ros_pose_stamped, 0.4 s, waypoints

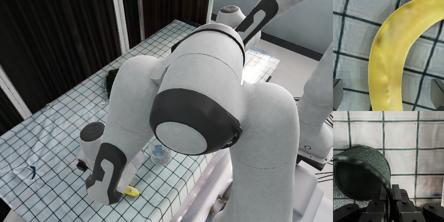R 419 -266 90, 0 0 -100, 5 -100 0, 4. L 412 398 23, 0 1 -100, 28 -96 -1, 85. Camera 18 548 880, 42 -48 -77, -75 -66 -1
right_pose: {position: {x: 0.4191, y: -0.2665, z: 0.0898}, orientation: {x: 1.000, y: 0.023, z: -0.001, w: 0.001}}
right_gripper: {position: 0.0042}
left_pose: {position: {x: 0.4118, y: 0.3978, z: 0.0227}, orientation: {x: -0.990, y: -0.144, z: 0.001, w: 0.003}}
left_gripper: {position: 0.0850}

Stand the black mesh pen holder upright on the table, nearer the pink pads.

right_pose: {position: {x: 0.4103, y: -0.2235, z: 0.1440}, orientation: {x: 1.000, y: 0.022, z: -0.001, w: 0.001}}
right_gripper: {position: 0.0002}
left_pose: {position: {x: 0.4380, y: 0.3628, z: 0.1024}, orientation: {x: -0.999, y: -0.049, z: 0.004, w: 0.002}}
left_gripper: {position: 0.0839}
